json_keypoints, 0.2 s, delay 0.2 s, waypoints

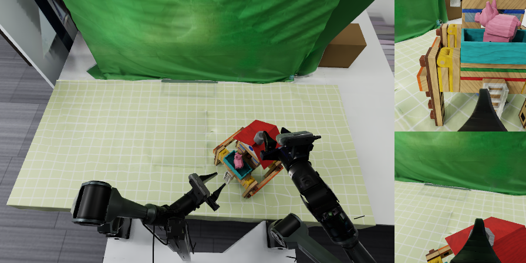R 235 -214 363, 89 26 -38, 27 -96 -4, 50. L 144 -68 157, 64 -74 -22, -76 -66 1, 45. Camera -83 -6 977, 45 3 -89, 5 -100 0
{"right": {"points": [128.3, -245.2, 408.1, 225.6, -180.1, 364.2, 244.3, -247.9, 361.6]}, "left": {"points": [67.2, 20.8, 182.6, 119.4, -88.9, 156.8, 168.2, -46.6, 156.4]}}

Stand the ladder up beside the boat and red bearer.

{"right": {"points": [129.2, -299.8, 433.8, 247.7, -276.8, 400.3, 239.0, -347.9, 397.5]}, "left": {"points": [42.7, 71.7, 188.7, 95.6, -36.4, 157.2, 144.3, 7.3, 156.9]}}
